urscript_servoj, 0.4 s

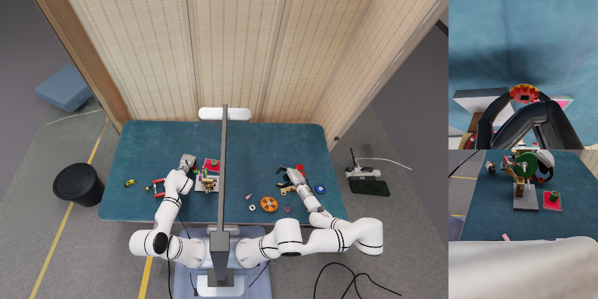R joints -2 -54 38 -114 -80 34 9, 358 -297 217, 16 86 -49, 99 -11 13, 59, tips -29 86 132, -42 133 149, -35 73 84, -48 74 69, -61 80 56. L joints -98 -110 58 -63 2 45 338, 523 171 35, -9 -49 -87, 99 -16 -1, 38, tips 29 89 119, 53 125 138, 44 73 82, 57 75 69, 70 80 55. Camera -156 -2 1303, 54 -1 -84, -1 -100 1
servoj([-0.0304, -0.9402, 0.6562, -1.9824, -1.3945, 0.6019, 0.1656]) # right
rq_move(113) # right
set_thumb([-0.029, 0.086, 0.132]) # right
set_index([-0.042, 0.133, 0.149]) # right
set_middle([-0.035, 0.073, 0.084]) # right
set_ring([-0.048, 0.074, 0.069]) # right
set_little([-0.061, 0.080, 0.056]) # right
servoj([-1.7177, -1.9219, 1.0178, -1.0926, 0.0312, 0.7796, 5.8944]) # left
rq_move(160) # left
set_thumb([0.029, 0.089, 0.119]) # left
set_index([0.053, 0.125, 0.138]) # left
set_middle([0.044, 0.073, 0.082]) # left
set_ring([0.057, 0.075, 0.069]) # left
set_little([0.070, 0.080, 0.055]) # left

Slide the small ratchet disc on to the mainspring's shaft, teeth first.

servoj([0.0218, -0.9389, 0.6513, -2.0539, -1.3382, 0.5271, 0.2686]) # right
rq_move(120) # right
servoj([-1.8876, -1.7403, 0.9692, -1.2609, 0.1670, 0.6443, 5.7931]) # left
rq_move(255) # left
